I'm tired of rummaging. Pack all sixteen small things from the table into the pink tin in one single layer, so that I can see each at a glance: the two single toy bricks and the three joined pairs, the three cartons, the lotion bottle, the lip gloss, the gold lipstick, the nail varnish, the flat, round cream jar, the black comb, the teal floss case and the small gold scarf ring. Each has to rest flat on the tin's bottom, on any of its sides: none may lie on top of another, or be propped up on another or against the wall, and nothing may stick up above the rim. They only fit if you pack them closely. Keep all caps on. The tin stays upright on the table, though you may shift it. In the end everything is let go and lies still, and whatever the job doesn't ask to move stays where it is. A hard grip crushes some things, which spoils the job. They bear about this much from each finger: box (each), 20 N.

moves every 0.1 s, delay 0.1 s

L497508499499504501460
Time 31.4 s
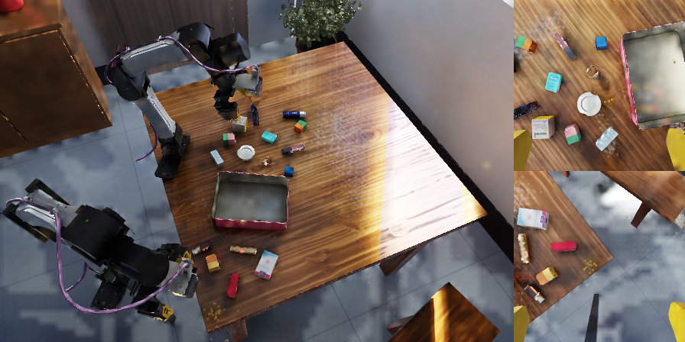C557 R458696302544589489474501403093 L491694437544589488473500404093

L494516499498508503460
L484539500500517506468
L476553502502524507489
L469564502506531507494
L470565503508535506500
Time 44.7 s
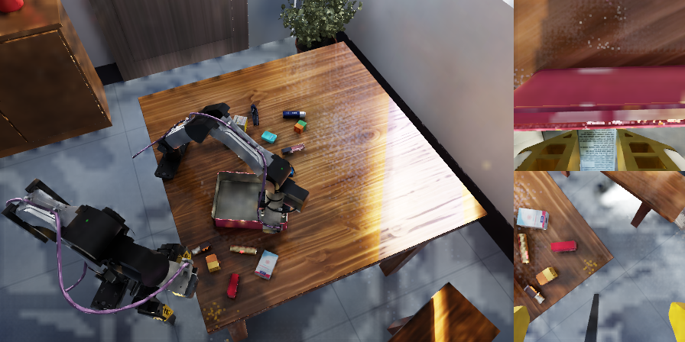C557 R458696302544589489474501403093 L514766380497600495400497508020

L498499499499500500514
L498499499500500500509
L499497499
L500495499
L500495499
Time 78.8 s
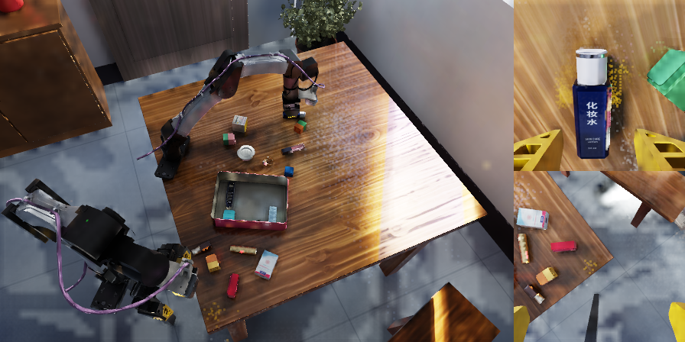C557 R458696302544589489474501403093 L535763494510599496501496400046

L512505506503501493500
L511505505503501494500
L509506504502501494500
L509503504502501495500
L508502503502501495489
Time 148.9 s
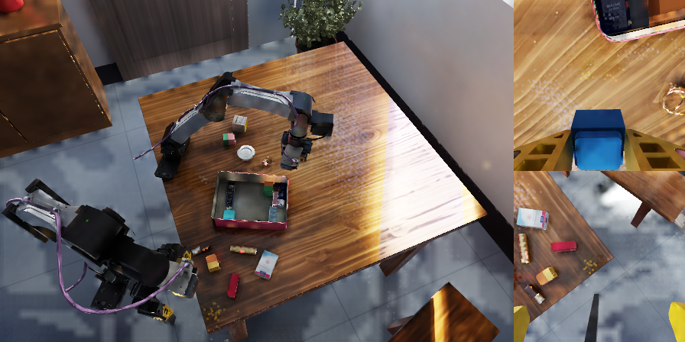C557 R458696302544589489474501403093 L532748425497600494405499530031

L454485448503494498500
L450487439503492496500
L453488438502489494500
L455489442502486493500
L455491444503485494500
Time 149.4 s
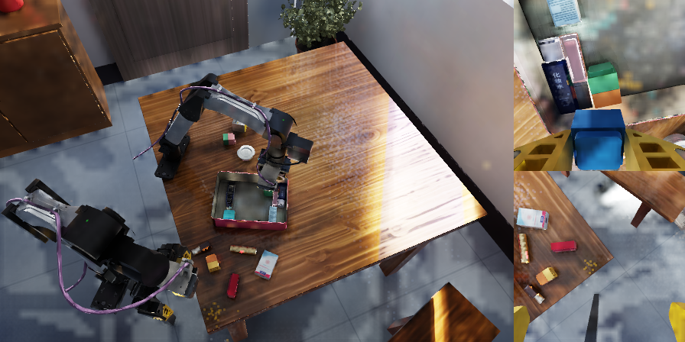C557 R458696302544589489474501403093 L511746404493600498404494527031

L457492445502484494500
L457492446502485494500
L467497456501486494500
L476500465499488494500
L486506479499490495500
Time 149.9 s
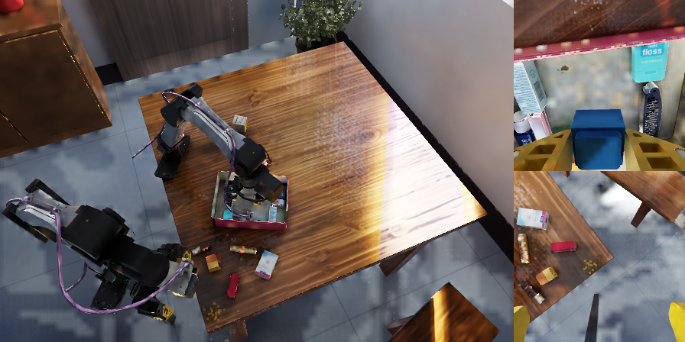C557 R458696302544589489474501403093 L492747382494600503402494517031

L491511488499492496500
L497506493499495496500
L500502495499497496500
L502497495498499495500
L502497496498499496500
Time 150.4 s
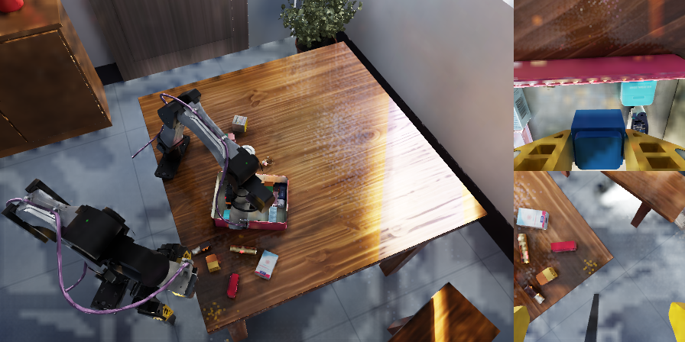C557 R458696302544589489474501403093 L489751379495600503401494509031

L501497496499500496500
L500496497499500496500
L500496497499500497500
L500495498
L502494499
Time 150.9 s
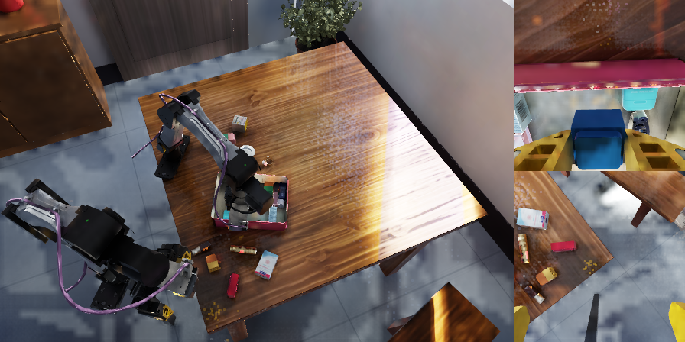C557 R458696302544589489474501403093 L489751378496600503400496509031

L502495499
L501497500
hold
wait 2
L501506501499500500500
L502513502498500500500
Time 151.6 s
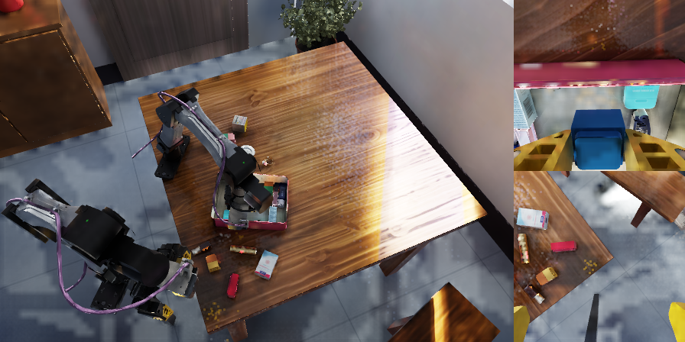C557 R458696302544589489474501403093 L489750378498600502400498509031

L503522500495499500500
L505526495493500499500
L507519494493500498500
L508516492492500498500
L506515493491500500500
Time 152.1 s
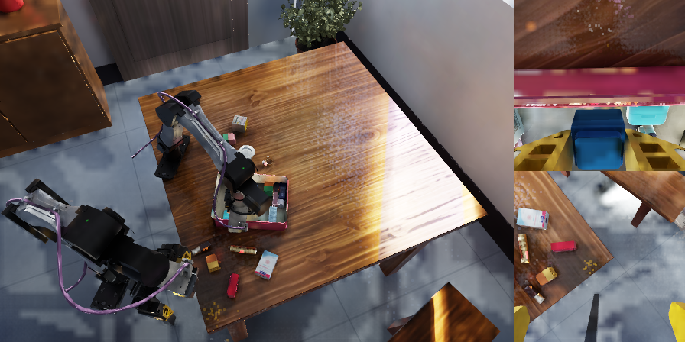C557 R458696302544589489474501403093 L489758378500600501400500508031

L504513495492500501500
L503512496492501502500
L502511495493501501500
L501511495493502502500
L500511495493502502500
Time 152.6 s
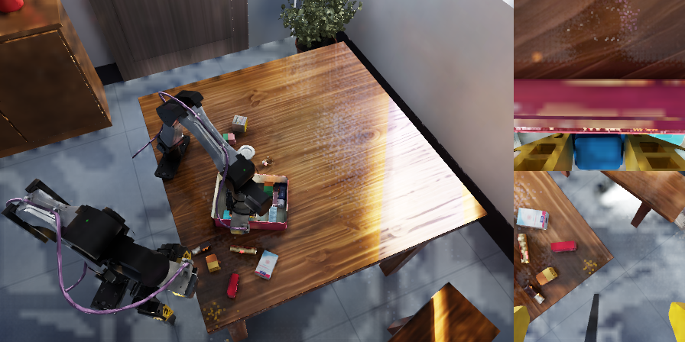C557 R458696302544589489474501403093 L490763378501600496400501507031

L501508495494502502500
L499508498495502503500
L498507500496502503500
L496509502497502504500
L497507501498502504500
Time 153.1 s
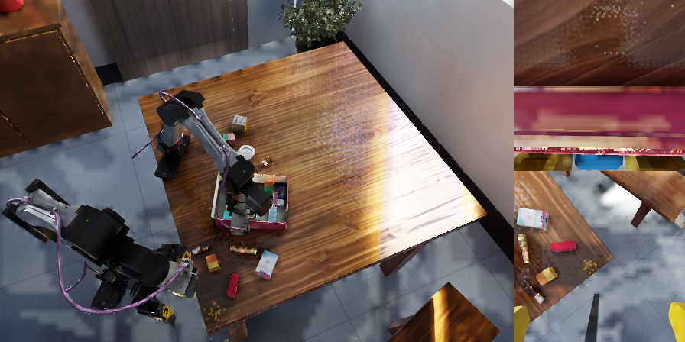C557 R458696302544589489474501403093 L490765378501600494400501507031

L498504499497502503500
L499503498497502503500
L499503498497502503500
L499503499497502503500
L499503499497502503500
L499503499497501503500
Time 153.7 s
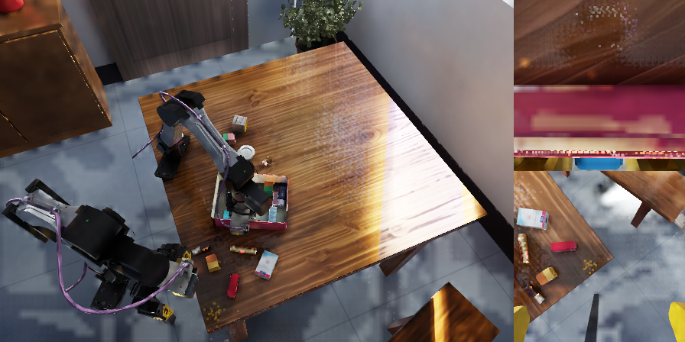C557 R458696302544589489474501403093 L490766379500600493400500507031

L498503499
L498503499
L498503500
L499503501
L499503501
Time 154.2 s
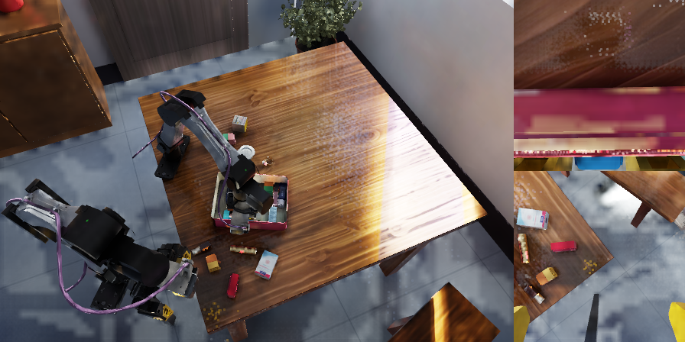C557 R458696302544589489474501403093 L489766378498600490400499508031

L499503501
L500502501
L500502501
L500502501
L500502501
L500502501
L500502501
L500502501
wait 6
L500500500501500499514
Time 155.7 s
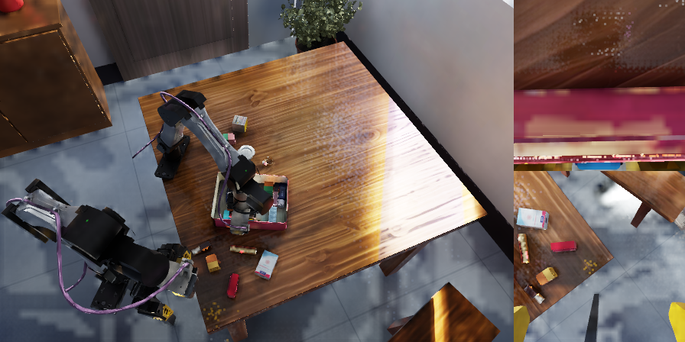C557 R458696302544589489474501403093 L489766378497600491400498508031

L500500500501500499508
hold
hold
hold
hold
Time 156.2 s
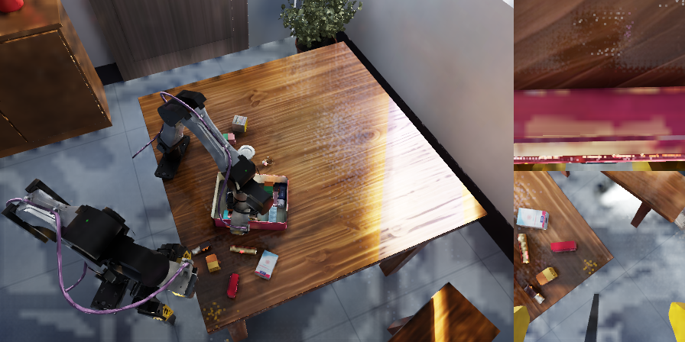C557 R458696302544589489474501403093 L489766378497600491400498508039

hold
L497492503502500501500
L494484505502500502500
L493463507503500503500
L492443507503500503500
L497436513500495500500
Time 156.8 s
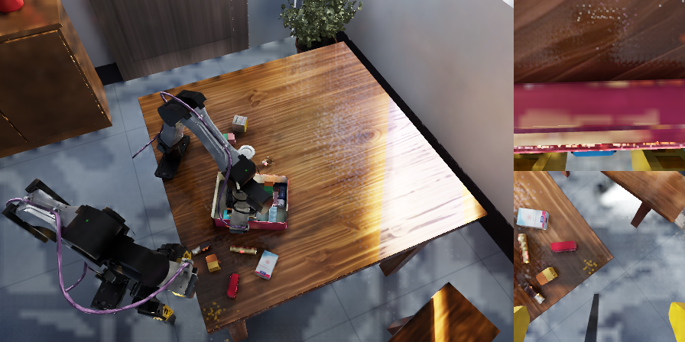C557 R458696302544589489474501403093 L488764379495600493400496508039

L499439522498491498500
L495451548499482498500
L495462567500473499500
L489471583501468501540
L486474587501466502540
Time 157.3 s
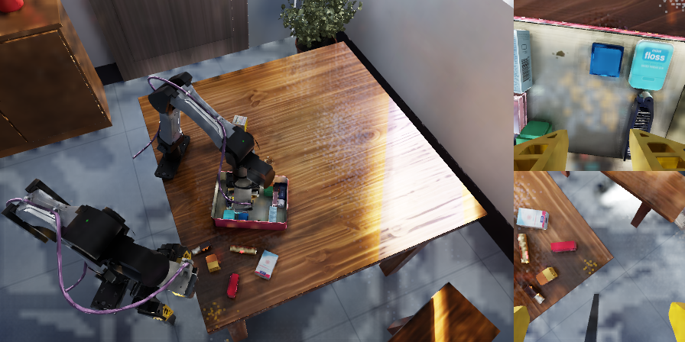C557 R458696302544589489474501403093 L490748392500600490401499490048

L485474585501466502536
L485474583500466502516
L484475581500467502508
L482477580500468503500
R502505505500493501460 L481478578500469503500
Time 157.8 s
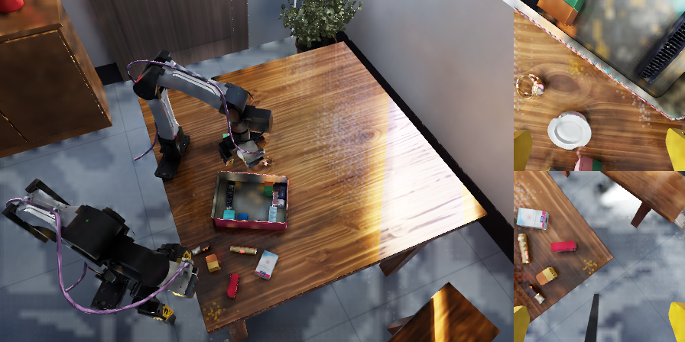C557 R458696302544589489474501403093 L489741427505599491417500445092

R505511511499486501460 L481478577500469503500
R507527522500470504478 L481477575499470502500
R510541532500455506500 L484474574500471500500
R512548537498444507500 L489470572500473498500
R514551539496438507500 L492471569500474499500
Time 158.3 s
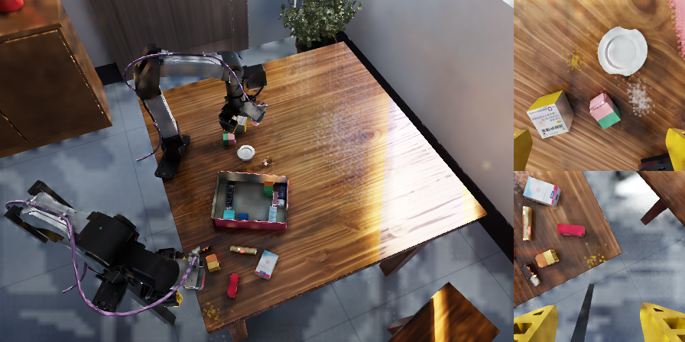C557 R458705308538592501500501400053 L485736461507600494453498412092

R516554538493435507500 L493479553499481500500
R516557536492433508500 L494485537499487501500
R516557535490433506500 L494489515499495501500
R515557534489433505500 L495489503
R514558533487434503500 L495490498
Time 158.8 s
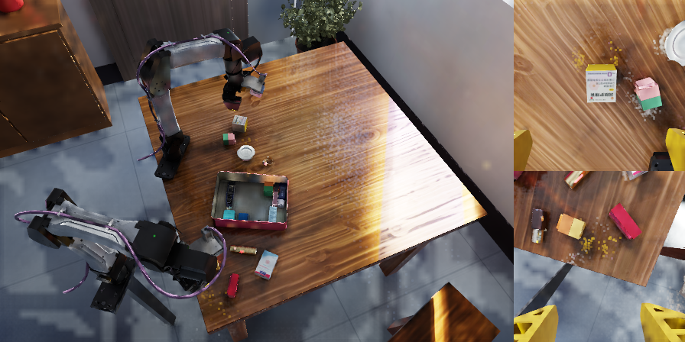C557 R462726322517597517571500430053 L484732480510599497476500403092

R513558531485435502500 L496490498
R512557530485437501500 L496490498
R510556529485438500500 L496490499
R504545522489450501500 L497491499
R498535515492462502500 L497494499
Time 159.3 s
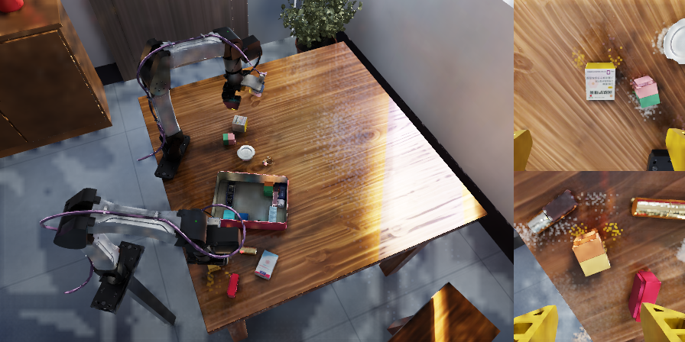C557 R467747337502599510600497502053 L484730480509600497476499403092

R497520505495477502500 L498497499
R496512501496487502500 L498498499
R495509499497493503500
R493509499498495504500
R492509499498496504500 L501498500
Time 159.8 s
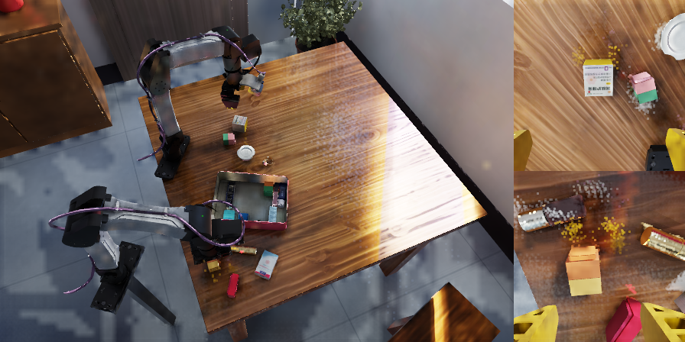C557 R468752340503600507596495526053 L483730480508600496475498403092

R491509499498497505500 L501498500
R492508499498498504500 L501498500
R494505499499499503500 L501498500
R496502499
R498500499
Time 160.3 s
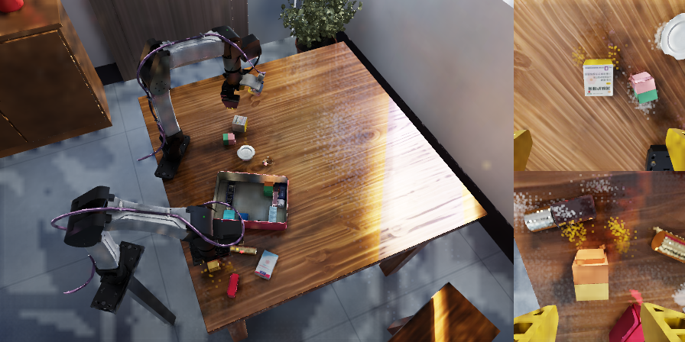C557 R467754340500600506596498529053 L483730480508600496475498403092

R498500500
R498500500
R498500500
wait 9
R500505499
R502509499
R503516499500500499500
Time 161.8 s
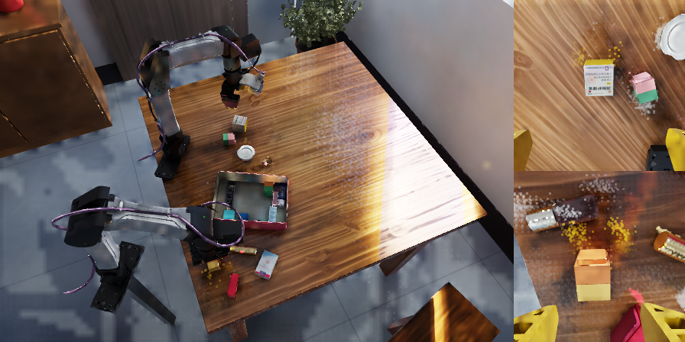C557 R466755340499600505596500529053 L483729480509600497475499403092

R505519499
R508518499501499495500
R513514499501499493500
R515510499501499493500
R514508499501499494500
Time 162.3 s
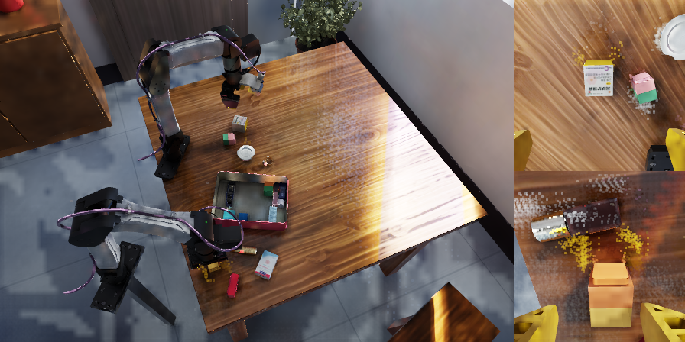C557 R463762340495600505596504529053 L483729480509600497475499403092

R511508499500499495500
R507508499500499496500
R506508499500499497500
R507506498501500497500
R509504498501500496500
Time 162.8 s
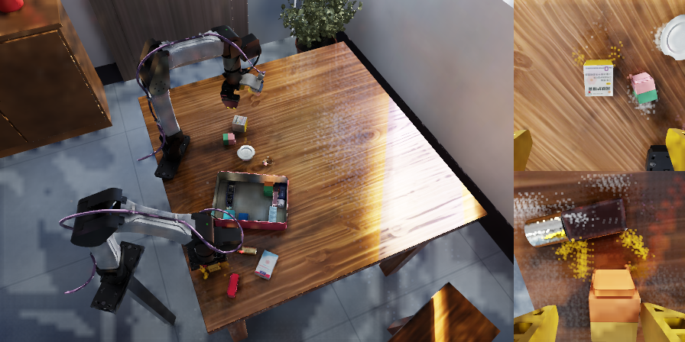C557 R462764340494600505595504530053 L483729480509600496475499403092

R510502499501499495500
R510501499500499495500
R510500499500499495500
R510500499500499495500
R509500499501499496500
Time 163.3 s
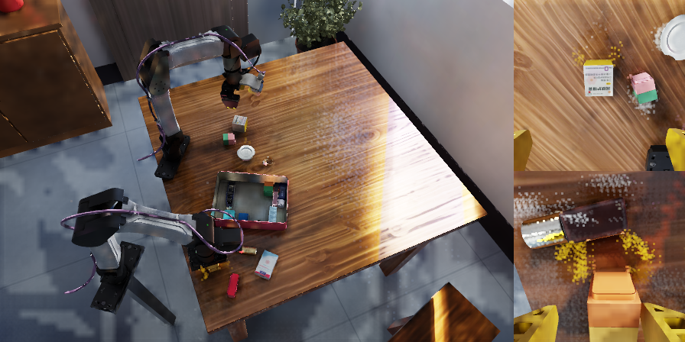C557 R463765340495600505595504530053 L483729480509600496475499403092

R507500499500500497500
R504499499
R502499499
hold
hold
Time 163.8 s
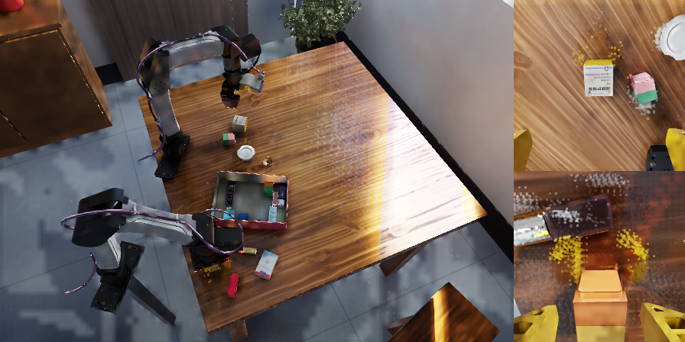C557 R465765340498600505595501531053 L483729480509600496475499403092

hold
R500499499500501500473
R500499499500501500473
R500499500500500500486
hold
hold
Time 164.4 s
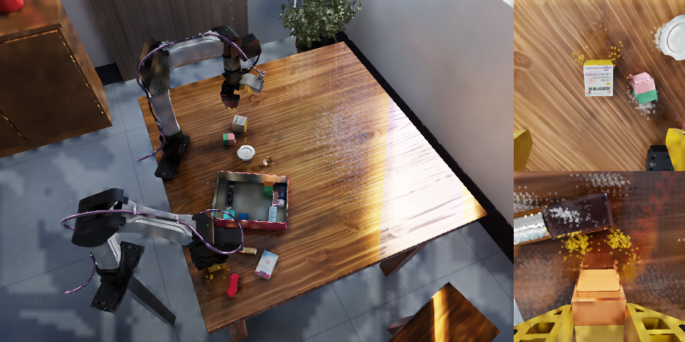C557 R465765339498600505595501531031 L483729480509600497475499403092

hold
R495491500500500502506
R490482499500500504500
R489460500500500505500
R489440500500500504500
R502436510501503501500
R508443519502505500500
R520463535503511502500
